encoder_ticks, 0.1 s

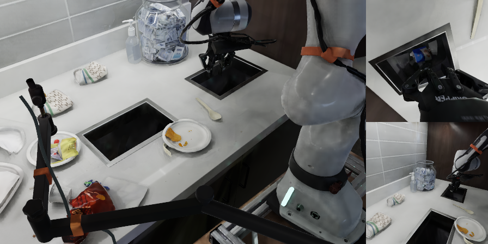R joints -19 27 -2 -121 4 150 -4, 544 -208 29, 1 0 -100, 35 94 1, 38. Camera -218 600 726, 58 -49 -65, -64 -77 1
1834,2358,2024,673,2096,3750,2000,38

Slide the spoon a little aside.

1885,2224,2030,530,2082,3755,2027,30
